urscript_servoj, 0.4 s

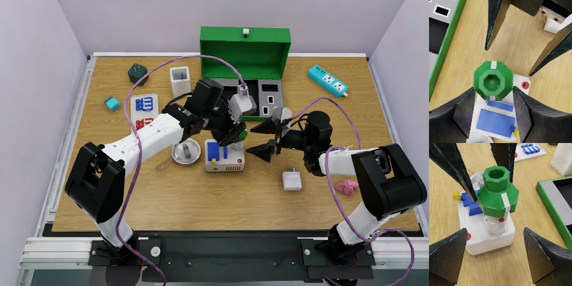R joints 17 94 32 53 -60 -8, 307 -64 126, 23 97 -9, 97 -23 0, 70. L joints -39 95 73 -20 25 23, 316 -12 154, 27 -74 -61, -95 -32 -2, 47. Camera -172 50 947, 49 0 -87, 0 -100 0
servoj([0.2886, 1.6444, 0.5605, 0.9178, -1.0510, -0.1446]) # right
rq_move(38) # right
servoj([-0.6765, 1.6667, 1.2773, -0.3576, 0.4309, 0.4083]) # left
rq_move(111) # left

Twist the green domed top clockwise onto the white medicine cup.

servoj([-0.6756, 1.6676, 1.2601, -0.3596, 0.4423, 0.4219]) # left
rq_move(250) # left
